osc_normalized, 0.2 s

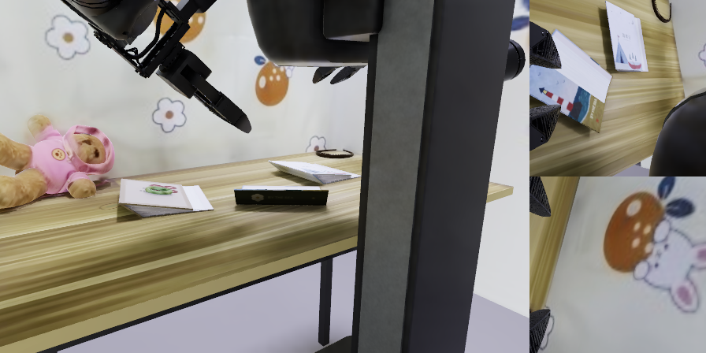R 381 -323 226, 78 25 -57, 29 -96 -3, 92. L 111 100 162, 6 -76 -64, -99 6 -16, 39. Camera -481 440 240, 81 -53 -24, -55 -83 0

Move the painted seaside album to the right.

[0.000, 0.000, 0.000, 0.000, 0.000, 0.000, -1.00, -0.042, 0.032, -0.093, -0.015, -0.186, -0.140, 0.19]
